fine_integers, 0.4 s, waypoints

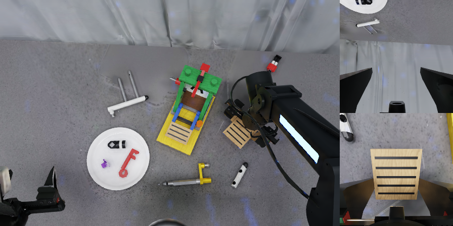R 415 -224 42, 0 1 -100, 72 69 1, 70. L 275 270 274, 81 4 -58, -5 100 0, 82. Camera 235 0 768, 31 -1 -95, -2 -100 0
41482,-22447,4160,-12350,-28869,-220,6983,27456,27022,27409,-586,21924,286,8226

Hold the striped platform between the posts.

38037,-12049,10230,-13913,-26719,-3619,2884,36698,18840,24225,3810,19896,-2486,8276
